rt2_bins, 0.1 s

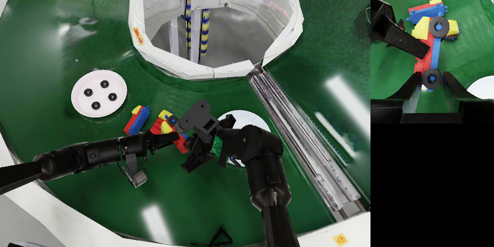R 396 -58 147, 22 55 -81, 90 -43 -5, 27. L 403 -16 125, 52 -84 -17, -7 -24 97, 31. Camera 168 -115 748, 41 13 -90, 27 -96 -1

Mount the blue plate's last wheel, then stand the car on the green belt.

0 128 128 128 128 128 128 255 128 128 128 128 128 128 255
